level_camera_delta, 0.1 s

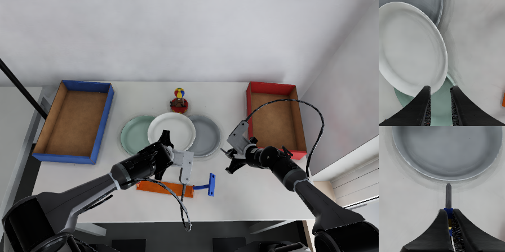R 168 768 315, -36 85 37, 64 -6 76, 9. L -56 718 296, 1 90 44, -15 44 -89, 22. Camera 850, 3 87 48, 100 -3 0

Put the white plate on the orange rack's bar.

R495514494492503504495 L507496503502501493499
